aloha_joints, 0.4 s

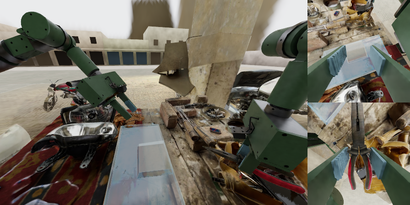R joints 51 57 -9 -113 136 90 19, 313 -252 175, 2 3 -100, 85 -52 0, 40. L joints -34 63 -9 -95 -140 73 23, 442 81 251, -12 -63 -76, -99 17 1, 48. Torso joints 466. Base. Camera 132 -3 430, 91 0 -42, 0 -100 0
[-0.602, 1.092, -0.154, -1.666, -2.451, 1.266, 0.396, 0.56, 0.894, 0.996, -0.150, -1.976, 2.376, 1.578, 0.335, 0.46, 0.466, 0.000, 0.000, 0.000]

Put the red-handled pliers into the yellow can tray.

[-0.602, 1.092, -0.154, -1.666, -2.451, 1.266, 0.396, 0.55, 0.778, 0.784, -0.093, -1.966, 2.252, 1.753, -0.036, 0.00, 0.466, 0.000, 0.000, 0.000]
